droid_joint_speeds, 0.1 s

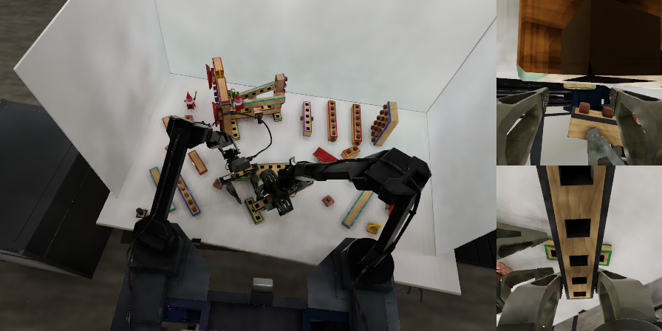R joints 43 12 43 46 28 62, 190 5 72, -8 40 -91, -86 -49 -14, 32. L joints -20 49 10 -42 83 154, 231 54 26, -76 -43 -48, 51 -86 -3, 61. Camera -197 31 996, 50 3 -87, 7 -100 1

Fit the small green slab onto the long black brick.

[-0.01, 0.00, -0.01, -0.01, 0.01, 0.01, 1.00, -0.03, 0.01, 0.03, -0.03, -0.04, 0.01, 0.10]
